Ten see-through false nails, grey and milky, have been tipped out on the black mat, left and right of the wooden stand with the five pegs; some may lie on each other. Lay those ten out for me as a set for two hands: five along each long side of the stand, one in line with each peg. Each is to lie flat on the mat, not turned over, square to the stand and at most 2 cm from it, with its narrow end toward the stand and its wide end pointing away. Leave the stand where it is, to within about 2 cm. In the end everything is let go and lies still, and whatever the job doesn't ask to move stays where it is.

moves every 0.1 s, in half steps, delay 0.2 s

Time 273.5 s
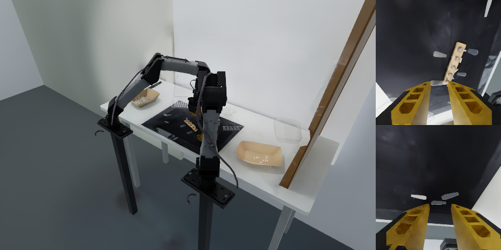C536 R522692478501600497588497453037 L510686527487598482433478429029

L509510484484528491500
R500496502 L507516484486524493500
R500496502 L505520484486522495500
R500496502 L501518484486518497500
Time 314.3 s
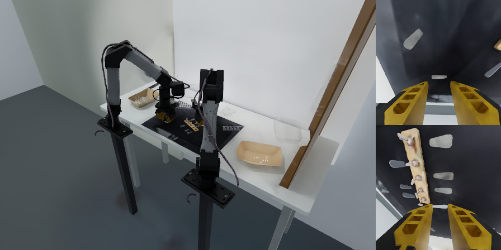C536 R519691513480597485583525550026 L469693525498600496586499449038

L499496516510500500500
L501496514510500500500
L501496516510500500500
L501496516510498500500
L501496516508498500500
L501496514508498500500
L501496514510498500500
L501496514510498500500
R502502502500494500500 L503496512508500500500
R504504504500488500500 L506498510508502500500
R504508504500488500500 L506498510510502500500
R504508508502492500500 L506496510510500500500
R504500510504496498500 L507496514510500498500
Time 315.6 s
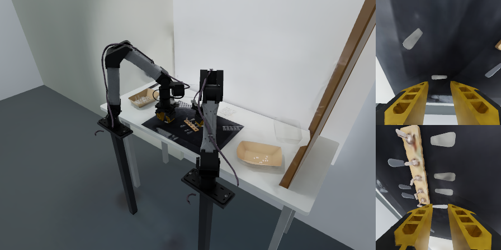C536 R518693512480597484582526552026 L469693525498600496586500449038

R504498510 L507500516510500498500
R504496510 L503506516510500500500
R504496508 L499512514508498502500
R504496508 L495510514508498502500
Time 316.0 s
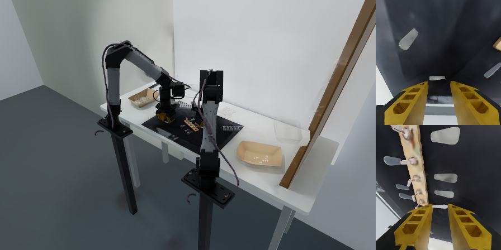C536 R518694512480596483581526553026 L470694524499600496585499448038

R504496508 L495506514508498504500
R504496508 L493504512508498504500
R504496508 L495504514508498504500
R504496508 L495504514508500504500
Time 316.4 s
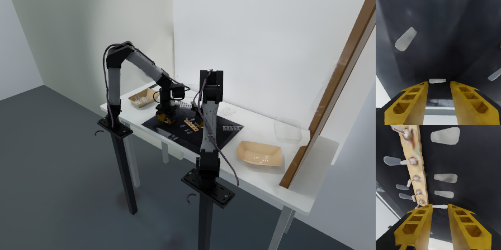C536 R518694512480596483580526553026 L469695524498600496585499448038

R504496508 L495504514508500502500
R504494508 L495504514508498504500
R504494508 L495504514508498504500
R504494508 L495504514508498502500
R504494508 L495504514508500504500
R504494508 L495504514508500504500
R504494508 L495504514508498504500
R506494508 L495504514508498504500
R504494508 L495504514508498502500
R504496504 L495504514508498504500
R504496504 L495504514508498504500
R504496504 L495504514508500502500
R504496504 L495504514508500502500
R504496504 L495504514508498504500
R504496504 L495504514508498504500
R502496502 L495504514508498502500
L495504514508498504500
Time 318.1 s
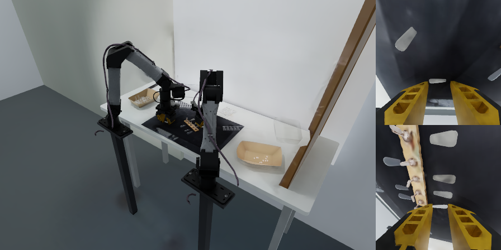C536 R519694513481597483580525554026 L469695524498600496585499448038

L495504514508498504500
L495504514508500504500
R502498500500500500514 L505478516510500498500
R500498502502500500506 L515452517510498494500
L517434517510498494500
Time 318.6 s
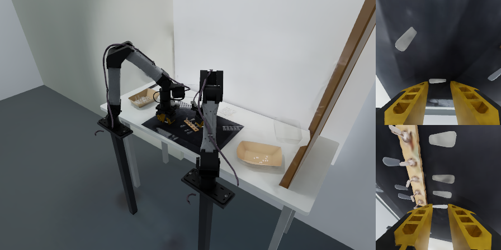C536 R519694513481597484580525554028 L469695524498600496585499448038

L523418519511498489500
R500476508504500500500 L517428517510498492500
R501456518510500500500 L503446516510498496500
R501438520510514496500 L503470516510498496500
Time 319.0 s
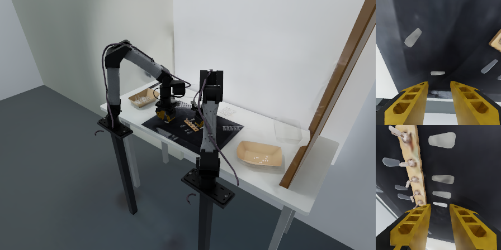C536 R519694513481597484580524554032 L469689524497600496585501448038

R498430510506530492500 L509484516510498494500
R507428478503540488505 L511502517510498494500
R514426453503546486505 L507518516510498494500
R515434443503540488500 L501522516510498496500
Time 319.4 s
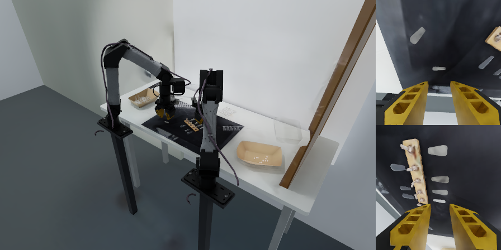C536 R519689515482597486584522550033 L469687524496600496585501448038

R521458433501538488500 L493518514508498502500
R526480421499538488500 L495512514508498502500
R527490407495540488500 L499510514508498502500
R533490406499542488500 L499506514508498502500
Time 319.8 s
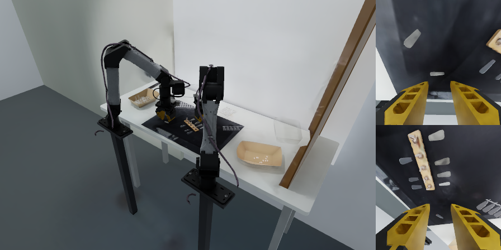C536 R520681507486599490592517535036 L470691524499600496585499448038

R538492410503544488500 L499502514508498502500
R534494416503540488500 L499498514510498500500
R530506424503540488500 L499498514510498500500
R525516435503538490500 L499498512508498500500
